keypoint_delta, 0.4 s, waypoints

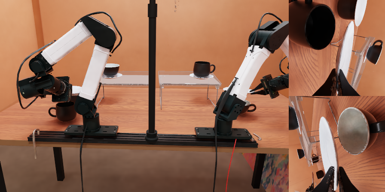R 503 307 1023, -61 50 61, 34 86 -37, 5. L -322 298 953, 10 50 86, -4 -86 51, 5. Camera 443, 0 31 95, 100 0 0

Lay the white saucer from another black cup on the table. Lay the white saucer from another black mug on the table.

R391490448518516503517507506 L563497549592522455578511461
